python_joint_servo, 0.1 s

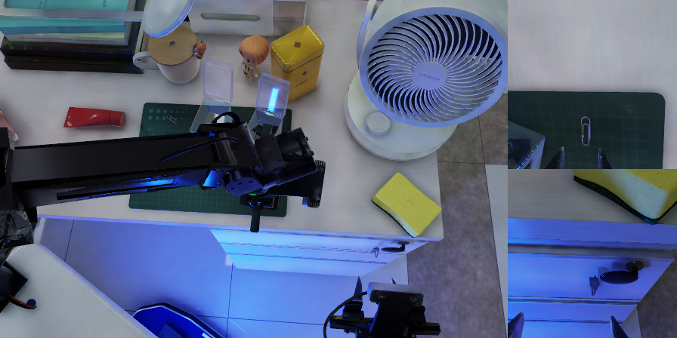R joints -2 115 23 60 -28 -15, 367 -227 -13, 74 45 -50, 51 -86 -2, 53. L joints -39 131 108 -53 -12 28, 401 20 43, 28 0 -96, -87 -42 -26, 21. Camera 219 -117 735, 26 23 -94, 57 -82 -5
right.servo_j([-0.039, 2.012, 0.399, 1.054, -0.488, -0.256])
right.gripper.move(0.053)
left.servo_j([-0.680, 2.279, 1.883, -0.932, -0.205, 0.487])
left.gripper.move(0.021)

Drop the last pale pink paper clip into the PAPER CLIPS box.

left.servo_j([-0.666, 2.298, 1.830, -0.853, -0.193, 0.510])
left.gripper.move(0.022)
